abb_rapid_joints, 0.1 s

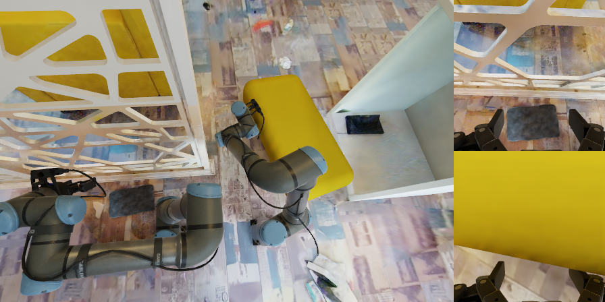R joints -68 -117 -101 -43 64 84, 686 -248 90, 29 -39 -88, -89 -45 -9, 87. L joints -1 -61 -102 -106 62 86, 267 517 427, 50 -1 -87, 3 -100 3, 87. Camera 71 -1 1217, 33 -6 -94, -9 -100 4
T_ROB_R: MoveAbsJ [-67.9,-117.1,-100.8,-43.0,63.6,83.9], vmax, fine, tool0;
T_ROB_R: g_MoveTo 87.2;
T_ROB_L: MoveAbsJ [-1.3,-61.4,-102.1,-105.8,61.9,86.0], vmax, fine, tool0;
T_ROB_L: g_MoveTo 87.5;

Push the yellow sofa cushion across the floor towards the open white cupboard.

T_ROB_R: MoveAbsJ [-69.4,-121.3,-96.3,-46.6,59.2,86.6], vmax, fine, tool0;
T_ROB_R: g_MoveTo 87.6;
